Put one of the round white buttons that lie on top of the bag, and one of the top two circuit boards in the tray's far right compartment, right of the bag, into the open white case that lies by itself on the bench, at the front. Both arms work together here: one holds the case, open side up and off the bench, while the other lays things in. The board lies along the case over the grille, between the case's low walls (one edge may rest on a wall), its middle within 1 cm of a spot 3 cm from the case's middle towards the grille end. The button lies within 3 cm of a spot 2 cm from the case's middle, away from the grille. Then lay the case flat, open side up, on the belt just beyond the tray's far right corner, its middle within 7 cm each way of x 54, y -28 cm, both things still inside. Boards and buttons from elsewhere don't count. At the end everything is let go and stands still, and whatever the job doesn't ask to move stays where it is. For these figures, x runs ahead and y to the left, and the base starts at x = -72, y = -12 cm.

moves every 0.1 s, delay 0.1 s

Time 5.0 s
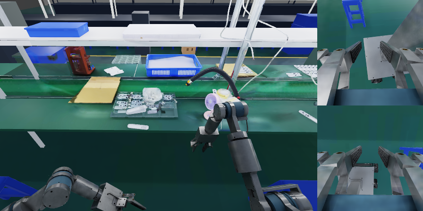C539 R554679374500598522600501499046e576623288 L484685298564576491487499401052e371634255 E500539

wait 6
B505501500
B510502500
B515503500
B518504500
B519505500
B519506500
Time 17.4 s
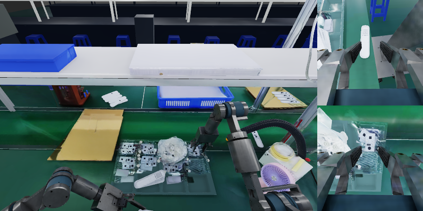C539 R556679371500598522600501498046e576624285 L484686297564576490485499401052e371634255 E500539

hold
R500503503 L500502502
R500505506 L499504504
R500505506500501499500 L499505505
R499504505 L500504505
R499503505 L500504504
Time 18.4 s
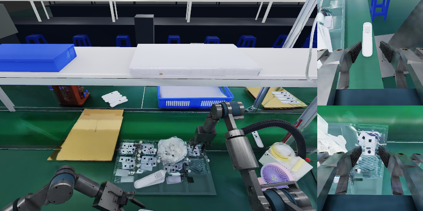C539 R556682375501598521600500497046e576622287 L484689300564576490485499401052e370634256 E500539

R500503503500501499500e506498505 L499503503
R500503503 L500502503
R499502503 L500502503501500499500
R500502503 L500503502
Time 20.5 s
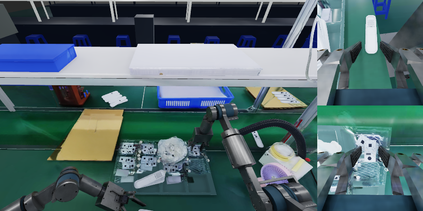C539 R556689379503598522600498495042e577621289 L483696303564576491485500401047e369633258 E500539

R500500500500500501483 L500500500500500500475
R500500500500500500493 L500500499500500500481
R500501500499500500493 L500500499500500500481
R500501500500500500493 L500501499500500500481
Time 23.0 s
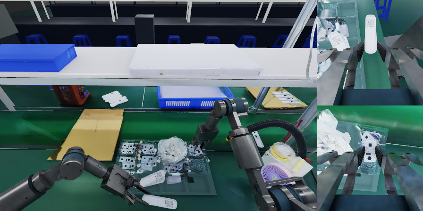C539 R555677373499597522600499509029e581622288 L489682313564576489483500401035e374629273 E500539

R500500496500497500490 L505497507e501494512
R500499497500497500490 L505497508
R499499495500495500490 L507497510500501500490
R499499494500495500490 L508497511
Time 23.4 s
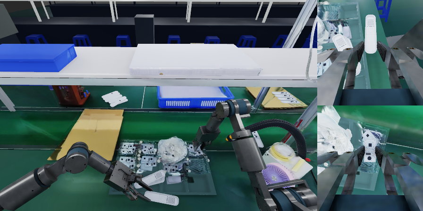C539 R555676371498597523599499515029e582624287 L491680316564576488482500402035e376627277 E500539

R499499494500495500490 L508497512500502500490
R499499494500495501490 L508497512
R499499494500495501490 L509496512
R500498495501495500490 L509497511500501500490
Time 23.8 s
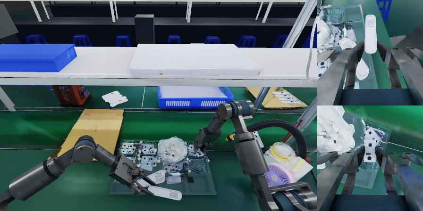C539 R554675368495597523597499522029e583625285 L495679321564575487480500402035e380626282 E500539

R499498495501495500490 L508498511
R498499494500495500490 L508498512500501499490
R498499494500495500490 L509499512500502499490
R498499495500495501490 L509499512
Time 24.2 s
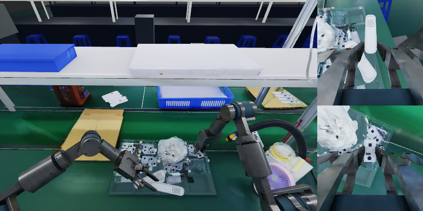C539 R554675366493597523596499530029e585626284 L498679326564575486478500402035e384624287 E500539

R498499495500495501490 L509499512
R499499495501495500490 L509499512501501500490
R499499495501495500490 L509499512
R497499494500495500490 L508499512500501500490
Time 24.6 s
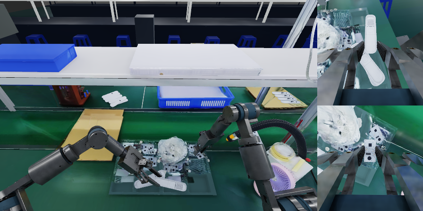C539 R553674364491597523593500537029e586627283 L502679331564575485477500403035e389622291 E500539

R497499494500495500490 L508499511
R497499494500495500490 L509499512500502500490
R497500494500494500490 L509499512
R497499495501494501490 L509499512
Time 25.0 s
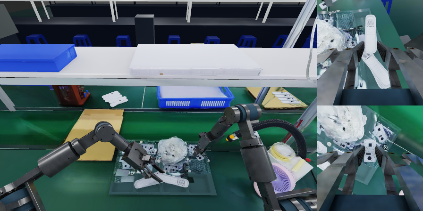C539 R551673361489597523590500544029e587628282 L505679336564575484475500403035e394619295 E500539

R497499495501494501490 L509500511
R498500496500497500490 L506499507500501499490
R495499494500494500490 L506499507
R492498491501490501490 L507500509
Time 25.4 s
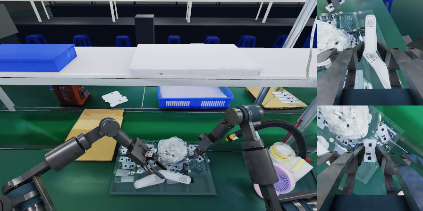C539 R550673359487597522586500551029e588629281 L508678339564575483474500403035e398617298 E500539

R491498490501489501490 L508499510500501500490
R495500494500493500490 L505499506
R494500494500493500490 L502499502
R491499492501490501490
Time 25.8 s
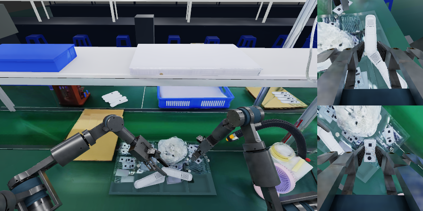C539 R547673356483596521578500562028e589629280 L510678342564575482473500404035e401615300 E500539

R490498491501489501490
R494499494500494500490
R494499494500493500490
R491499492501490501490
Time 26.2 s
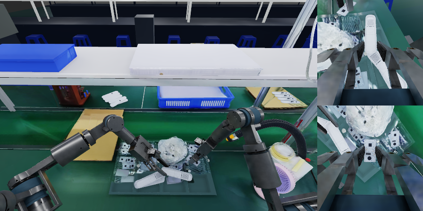C539 R543672353480596519569500572028e590630279 L510678342564575482473500404035e401615300 E500539

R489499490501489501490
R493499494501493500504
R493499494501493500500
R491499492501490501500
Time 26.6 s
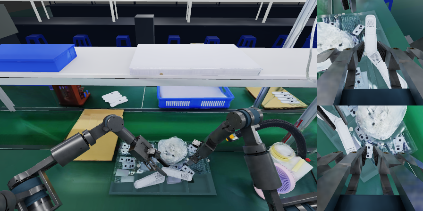C539 R539671350476596518559499581018e591630279 L510678342564575482473500404035e401615300 E500539

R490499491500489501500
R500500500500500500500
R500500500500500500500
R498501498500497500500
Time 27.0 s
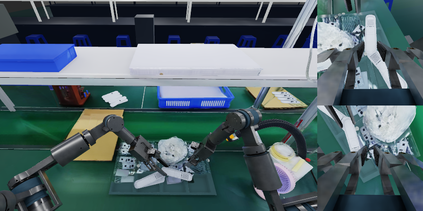C539 R537671347474595516552500586019e591630279 L510678342564575482473500404035e401615300 E500539

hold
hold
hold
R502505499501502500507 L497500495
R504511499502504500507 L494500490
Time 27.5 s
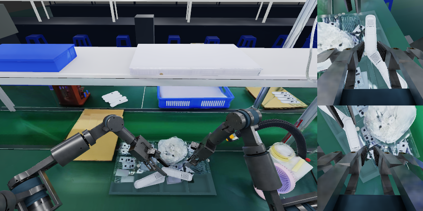C539 R537671347474595516551499586020e591631278 L510678342564575482473500404035e401615300 E500539

R504512499501504500505 L493501490
R504511499501504499514 L494501493
R504510499502504499514 L496501495
R503510499502504500509 L497501495
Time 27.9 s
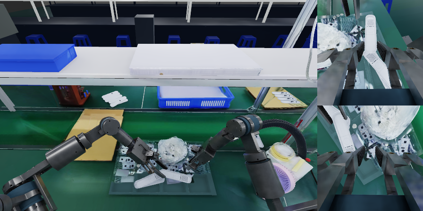C539 R538676347475595520556497583033e592633274 L508677339564574483473501404035e398617298 E500539

R503509499501504500500 L498501496
R503508499501503500500 L498501497
R503507499501502500500 L497500497
R503506499501502500500 L498500497
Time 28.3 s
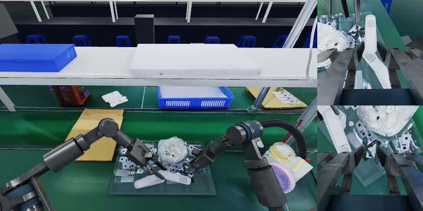C539 R539679347476594523560496580037e593635270 L507678338564574483473501404035e396618297 E500539

R502506500501503500500 L498501497
R502506500 L498501497
R502505499500502499500 L498501498
R501503500
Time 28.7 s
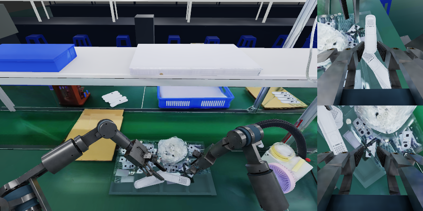C539 R540681346478594525562495578037e593636267 L507678336564574483473501404035e395618296 E500539

R501503500501501500507
R501504500501501500507
R502504499501501500505
R502504500501502500500
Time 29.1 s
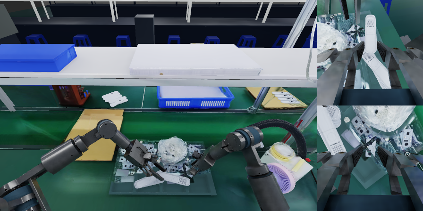C539 R541683346478594526564494577042e594637266 L506678336564574483473501404035e395619296 E500539

R502504500
R501504500
R501504499500502500500
R502504499
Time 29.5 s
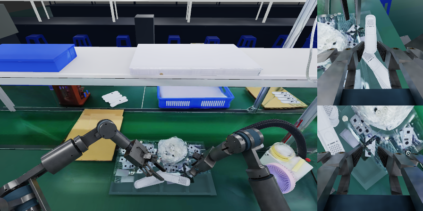C539 R541684346479594527565493575042e594638264 L506678336564574483473500404035e395619296 E500539

R502504500501501500500
R501503500
R500502500
hold
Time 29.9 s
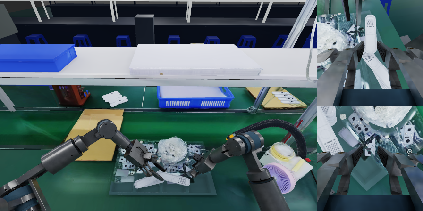C539 R542685346479594528566492575042e594638262 L506678336564574483473500404035e395619296 E500539

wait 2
R500504500
R501508500
R501509500500501500500
R500509500
